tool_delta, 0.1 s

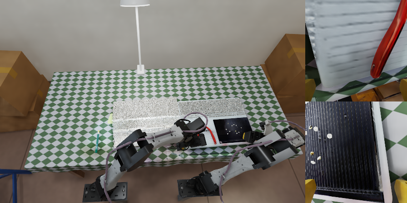R 542 948 356, -37 80 48, 90 44 -4, 89. L 213 942 314, 37 93 2, 93 -37 9, 94. Camera 981, 0 85 53, 100 0 0

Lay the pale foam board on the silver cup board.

R489501518503499502499 L497483521504501499500
